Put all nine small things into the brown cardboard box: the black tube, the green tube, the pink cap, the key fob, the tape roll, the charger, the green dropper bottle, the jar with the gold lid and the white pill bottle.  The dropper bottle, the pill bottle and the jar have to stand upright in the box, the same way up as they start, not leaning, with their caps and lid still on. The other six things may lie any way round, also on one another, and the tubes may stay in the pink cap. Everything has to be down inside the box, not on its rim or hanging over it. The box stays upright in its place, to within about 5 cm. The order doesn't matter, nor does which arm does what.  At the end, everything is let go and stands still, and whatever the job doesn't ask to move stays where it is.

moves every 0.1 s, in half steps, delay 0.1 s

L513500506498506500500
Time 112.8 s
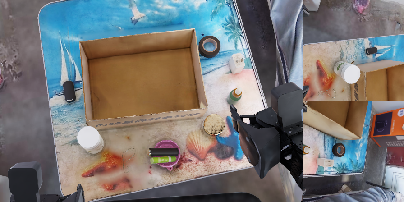C574 R555710313474558577594496535105e599664192 L449712263497583556600500506105e456664159

L527500510496512499500
L560500522490526501500
L585502531490540501500
L559496528492526499500
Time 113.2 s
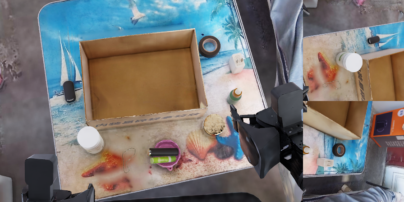C574 R555710313474558577594496535105e599664192 L458712266504586552600500492105e451667165

L559500524483526504493e380504620
L582500535479540507493e368500679
L613500547474556511491e382494729
L630502553470568512494e414484763
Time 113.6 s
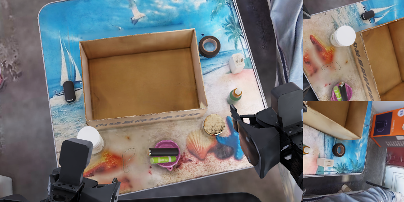C574 R555710313474558577594496535105e599664192 L471713270513588546597499475099e437669182

L632514553469572518494e452470776
L626526555471574522500e491450771
L610544553479566525500e529440728
L595554547487552523500
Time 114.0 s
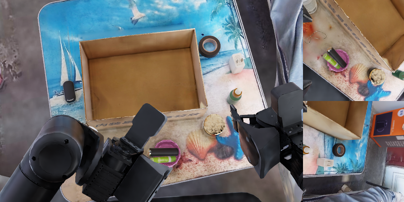C574 R555710313474558577594496535105e599664192 L497716279521595523577498437092e432665223

L571568529490538517500
L552576521492528513500e546458579
L521564511497514508500e514464550
L499546506501506504500
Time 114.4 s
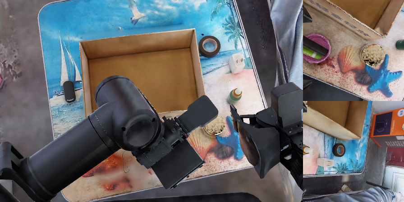C574 R555710313474558577594496535105e599664192 L512729285517598511559499420092e442657246

L490526499
L496508499
hold
hold
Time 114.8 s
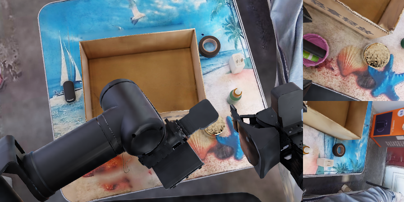C574 R555710313474558577594496535105e599664192 L512734285516598511558500419092e442655248

L498512502500494500500
L498524504500490500500
L500542500500492500500
L502554500500496500500e507496507
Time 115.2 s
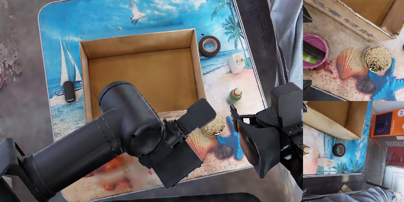C574 R555710313474558577594496535105e599664192 L511737286516598512561500421092e442656247

L501548494e505492511
L494534497
L498518500
L500512500
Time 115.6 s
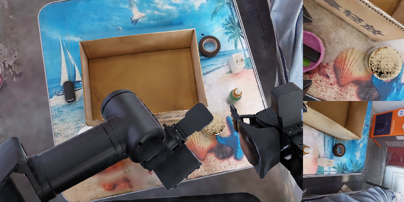C574 R555710313474558577594496535105e599664192 L512745286515598512562500422092e443655248

L502504500500500500460
L500500500500500500460
L500500500500500500460
L500500498500500500460
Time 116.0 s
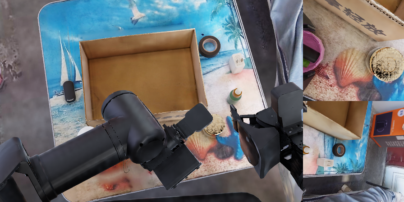C574 R555710313474558577594496535105e599664192 L512746286515598512562500422068e443655248

L500500498500500500460
L500500500500500500460
L502484500
L502470498
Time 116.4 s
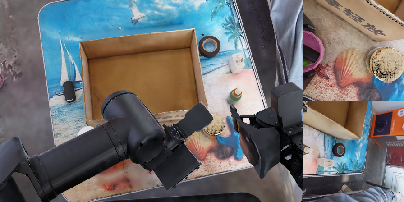C574 R555710313474558577594496535105e599664192 L511746286515598512562500422068e443655248

L502428500
L500392502
L491374525500484498490
L476374543500470498490e476472517
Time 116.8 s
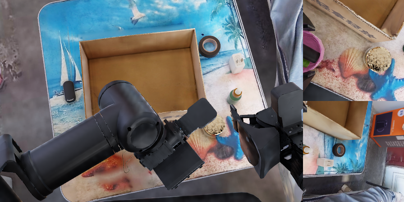C574 R555710313474558577594496535105e599664192 L511730286514598512564501423068e441654249

L456402561501454496490e457460521
L437426581502444500490
L429456582500438502490
L433470582502436500490
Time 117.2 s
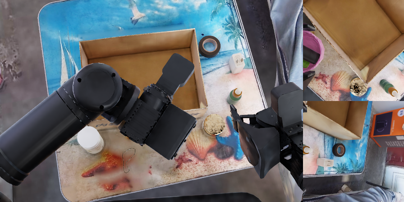C574 R555710313474558577594496535105e599664192 L501711298509598516586500450068e434648251

L431494580500434500490e472484498
L433510578500436498490e482486502
L434536572500442500490
L443558563500448500490
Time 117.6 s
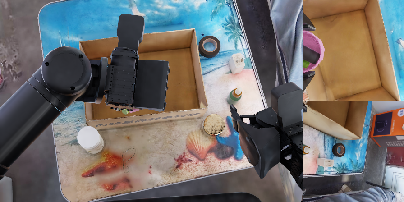C574 R555710313474558577594496535105e599664192 L487711315501598520600500494068e430646251

L467588534498468500490
L489606511498488500490
L497614496
L497612494
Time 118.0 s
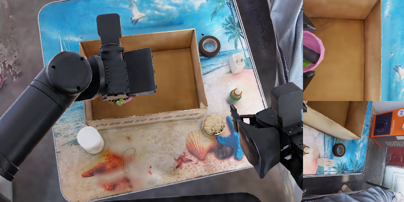C574 R555710313474558577594496535105e599664192 L482729322498598520599499513068e435649251

L495582493
L495554493
L498528500
L500516498
